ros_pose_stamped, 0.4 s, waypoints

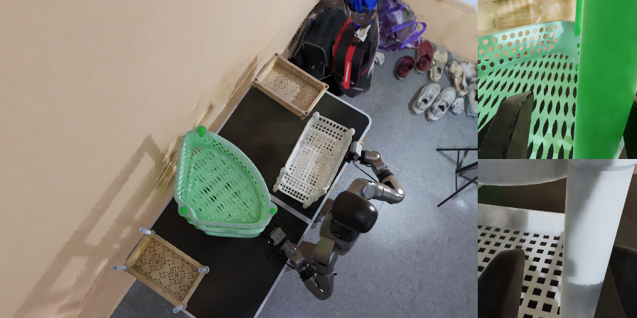R 145 -294 137, 93 33 -14, 33 -94 -1, 44. L 250 157 179, 98 -20 -6, -20 -98 1, 43. Camera 240 350 1669, 15 -24 -96, -84 -54 0
right_pose: {position: {x: 0.1453, y: -0.2945, z: 0.1374}, orientation: {x: -0.746, y: -0.123, z: -0.644, w: 0.116}}
right_gripper: {position: 0.0438}
left_pose: {position: {x: 0.2500, y: 0.1566, z: 0.1793}, orientation: {x: 0.727, y: -0.067, z: 0.680, w: 0.072}}
left_gripper: {position: 0.0434}

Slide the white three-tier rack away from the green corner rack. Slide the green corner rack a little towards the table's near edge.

right_pose: {position: {x: 0.1394, y: -0.3032, z: 0.1380}, orientation: {x: -0.749, y: -0.170, z: -0.624, w: 0.147}}
right_gripper: {position: 0.0444}
left_pose: {position: {x: 0.2477, y: 0.1524, z: 0.1847}, orientation: {x: 0.721, y: 0.026, z: 0.692, w: -0.023}}
left_gripper: {position: 0.0444}
